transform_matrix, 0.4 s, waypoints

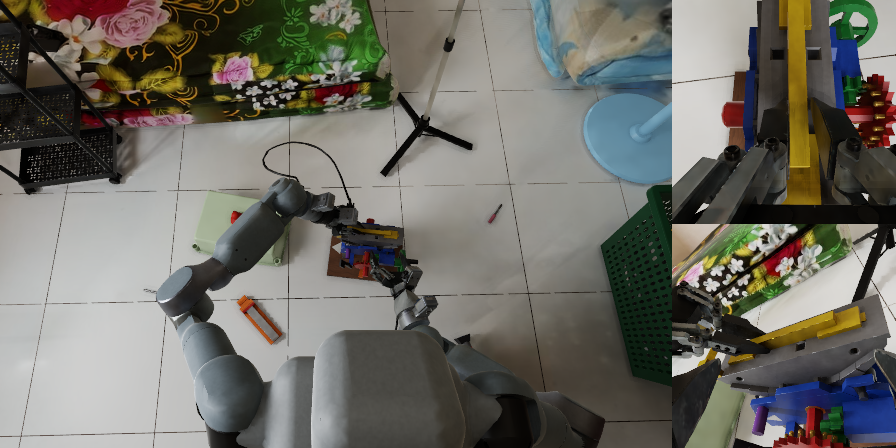R 400 -95 265, 91 26 -32, 8 -88 -47, 100. L 472 -32 232, -8 -70 -71, -99 11 0, 16. Camera 59 51 1515, 32 0 -95, 0 -100 0
right matrix: 0.405 0.080 0.911 0.400 -0.403 -0.879 0.256 -0.095 0.821 -0.471 -0.324 0.265; gripper: 0.100
left matrix: -0.078 -0.994 -0.082 0.472 -0.706 0.113 -0.699 -0.032 0.704 0.004 -0.711 0.232; gripper: 0.016

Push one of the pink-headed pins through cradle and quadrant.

right matrix: 0.406 0.079 0.911 0.400 -0.403 -0.879 0.256 -0.095 0.820 -0.471 -0.324 0.265; gripper: 0.101
left matrix: -0.078 -0.994 -0.082 0.474 -0.706 0.113 -0.699 -0.014 0.704 0.003 -0.710 0.251; gripper: 0.014
